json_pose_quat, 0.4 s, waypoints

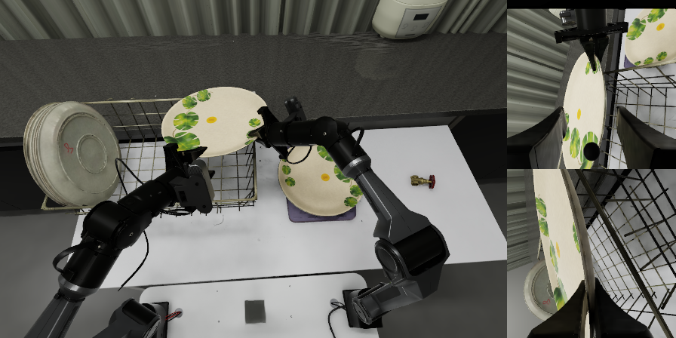R 412 -19 290, 44 68 -59, -46 -39 -80, 3. L 286 95 371, 73 -52 -44, -59 -14 -80, 52. Camera 4 5 865, 47 -3 -88, -6 -100 0
{"right": {"position": [0.412, -0.019, 0.290], "rotation": [0.445, -0.829, 0.326, -0.089], "gripper": 0.003}, "left": {"position": [0.286, 0.095, 0.371], "rotation": [0.126, -0.555, 0.643, -0.512], "gripper": 0.052}}

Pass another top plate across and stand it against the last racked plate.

{"right": {"position": [0.410, -0.011, 0.320], "rotation": [0.481, -0.811, 0.318, -0.097], "gripper": 0.000}, "left": {"position": [0.302, 0.096, 0.371], "rotation": [0.161, -0.546, 0.638, -0.518], "gripper": 0.053}}
